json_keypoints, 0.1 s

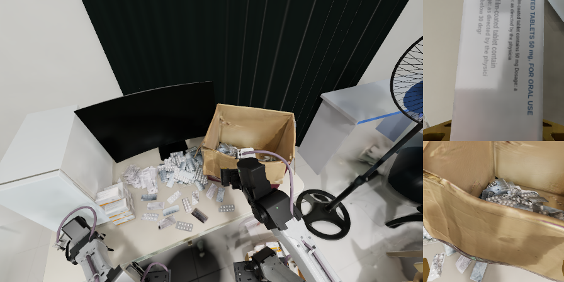R 270 -168 324, 85 4 -52, 3 -100 -3, 94. L 124 442 81, 12 57 -81, 97 -25 -3, 41. Camera -94 -46 875, 68 -4 -73, -9 -100 -2
{"right": {"points": [167.7, -172.7, 386.0, 268.3, -110.6, 325.3, 272.2, -224.5, 322.5]}, "left": {"points": [109.3, 374.1, 179.2, 153.3, 434.5, 80.5, 94.2, 449.8, 82.3]}}

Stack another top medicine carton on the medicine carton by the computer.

{"right": {"points": [167.6, -172.7, 386.0, 268.3, -110.6, 325.5, 272.2, -224.5, 322.5]}, "left": {"points": [109.9, 375.8, 163.2, 152.4, 433.0, 62.3, 95.7, 447.7, 63.7]}}
